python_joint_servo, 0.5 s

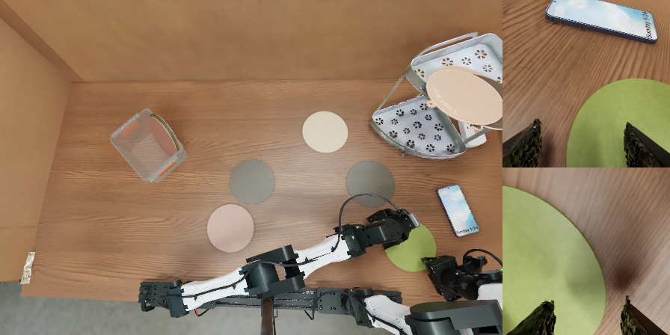R joints -76 95 49 -48 -14 -8, 98 -485 32, 21 8 -97, -90 -37 -23, 42. L joints -71 156 119 8 0 -10, 230 -419 35, 27 -84 -48, -91 -38 16, 53. Camera 152 -10 945, 27 7 -96, 3 -100 -6
right.servo_j([-1.328, 1.656, 0.862, -0.833, -0.247, -0.145])
right.gripper.move(0.042)
left.servo_j([-1.235, 2.717, 2.073, 0.142, 0.002, -0.167])
left.gripper.move(0.053)

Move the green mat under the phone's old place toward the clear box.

right.servo_j([-1.330, 1.658, 0.860, -0.833, -0.263, -0.144])
right.gripper.move(0.041)
left.servo_j([-1.239, 2.717, 2.084, 0.149, 0.006, -0.167])
